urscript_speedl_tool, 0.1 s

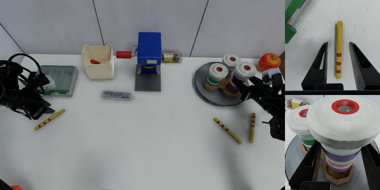R 364 544 393, -38 21 90, 92 0 39, 52. L -338 595 292, 26 94 23, 67 0 -75, 31. Camera 656, 0 86 50, 100 0 0

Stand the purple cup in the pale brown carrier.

speedl(in_tool([-0.028, -0.012, -0.011, 0.00, 0.00, 0.00]), a=5) # right
rq_move(222) # right
speedl(in_tool([0.000, 0.000, 0.000, 0.00, 0.00, 0.00]), a=5) # left
rq_move(170) # left
